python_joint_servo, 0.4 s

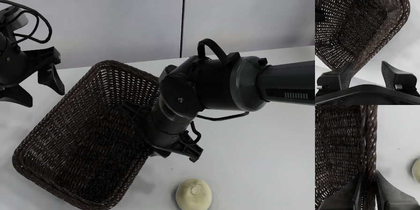R joints 37 114 -74 -2 34 75, 358 -41 90, 27 22 -94, -57 -75 -34, 14. L joints -14 120 -103 -20 65 -4, 454 127 158, 13 -35 -93, 4 94 -35, 56. Camera 5 11 613, 64 -12 -76, -18 -98 0
right.servo_j([0.646, 1.985, -1.290, -0.029, 0.595, 1.313])
right.gripper.move(0.014)
left.servo_j([-0.241, 2.091, -1.795, -0.349, 1.133, -0.071])
left.gripper.move(0.056)

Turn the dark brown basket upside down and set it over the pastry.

right.servo_j([0.477, 2.107, -1.504, 0.220, 0.741, 0.640])
right.gripper.move(0.000)
left.gripper.move(0.055)
